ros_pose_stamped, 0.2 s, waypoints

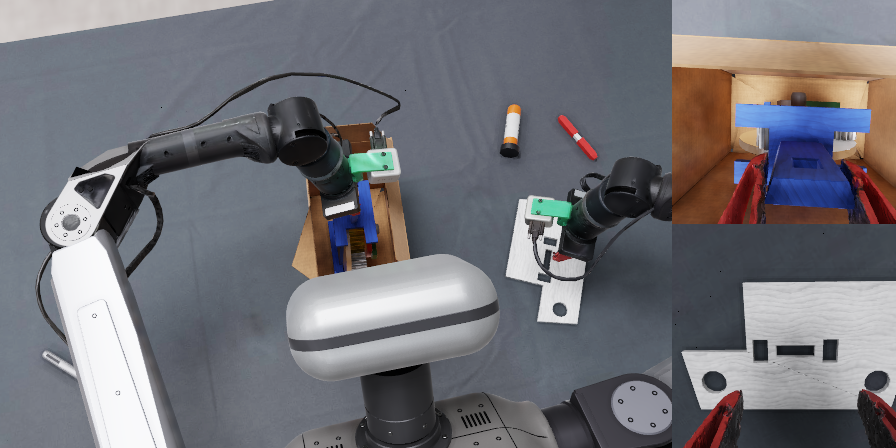R 322 -375 104, 7 15 -99, 89 -45 0, 59. L 414 -42 235, -4 -33 -94, -100 9 1, 36. Camera -26 80 1287, 36 -8 -93, -22 -98 0
right_pose: {position: {x: 0.3215, y: -0.3754, z: 0.1038}, orientation: {x: -0.850, y: -0.521, z: -0.070, w: 0.044}}
right_gripper: {position: 0.0589}
left_pose: {position: {x: 0.4142, y: -0.0422, z: 0.2353}, orientation: {x: 0.664, y: -0.728, z: 0.112, w: 0.127}}
left_gripper: {position: 0.0359}

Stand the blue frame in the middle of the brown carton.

right_pose: {position: {x: 0.3217, y: -0.3751, z: 0.1044}, orientation: {x: -0.850, y: -0.521, z: -0.071, w: 0.043}}
right_gripper: {position: 0.0592}
left_pose: {position: {x: 0.4087, y: -0.0485, z: 0.2322}, orientation: {x: 0.655, y: -0.736, z: 0.112, w: 0.131}}
left_gripper: {position: 0.0000}
